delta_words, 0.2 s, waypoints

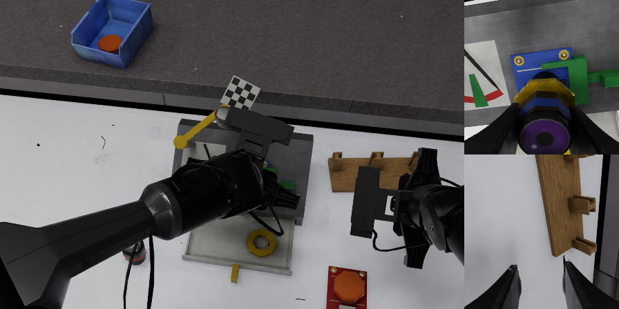R 255 646 372, 9 82 56, 13 -57 81, 31. L 20 636 405, 9 83 56, 94 12 -32, 34. Camera 758, 0 81 58, 100 0 0

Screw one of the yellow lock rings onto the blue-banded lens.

R right 0 tipaway 0 close 1 L down 4 away 1 tipaway 0 close 34
